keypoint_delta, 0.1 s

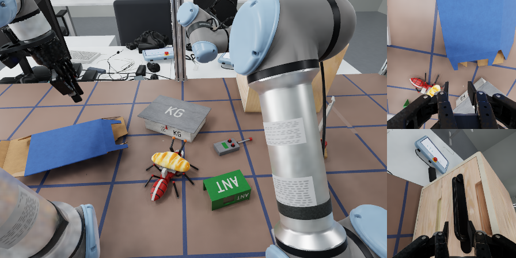R 174 357 978, 64 53 56, 64 -77 -2, 36. L -337 350 561, 20 98 5, -24 0 97, 36. Camera 644, 0 65 76, 100 1 0

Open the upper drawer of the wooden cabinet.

R512511509496504499502497499 L500500500499500505501500496
